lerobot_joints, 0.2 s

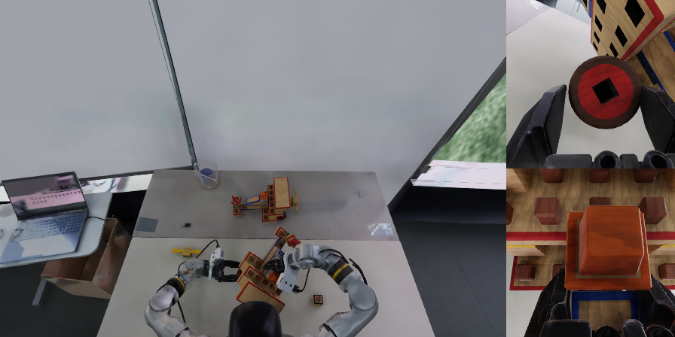R joints -99 -77 90 -3 19 -46 47, 256 -53 188, 7 65 -76, 27 72 64, 31. L joints -68 62 -92 16 -94 -11 -67, 273 47 131, -6 -99 -11, -92 1 40, 52. Camera -67 -1 1086, 65 -1 -76, -3 -100 -2
{"right_j1.pos": -99.2, "right_j2.pos": -77.0, "right_j3.pos": 89.9, "right_j4.pos": -3.1, "right_j5.pos": 18.9, "right_j6.pos": -46.4, "right_j7.pos": 46.7, "right_grip.pos": 38, "left_j1.pos": -68.0, "left_j2.pos": 62.1, "left_j3.pos": -91.7, "left_j4.pos": 16.3, "left_j5.pos": -94.3, "left_j6.pos": -11.3, "left_j7.pos": -67.3, "left_grip.pos": 64}

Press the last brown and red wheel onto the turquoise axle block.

{"right_j1.pos": -99.3, "right_j2.pos": -76.7, "right_j3.pos": 89.3, "right_j4.pos": -2.7, "right_j5.pos": 19.4, "right_j6.pos": -46.4, "right_j7.pos": 45.8, "right_grip.pos": 0, "left_j1.pos": -67.5, "left_j2.pos": 61.4, "left_j3.pos": -92.1, "left_j4.pos": 16.1, "left_j5.pos": -93.8, "left_j6.pos": -11.6, "left_j7.pos": -67.3, "left_grip.pos": 14}
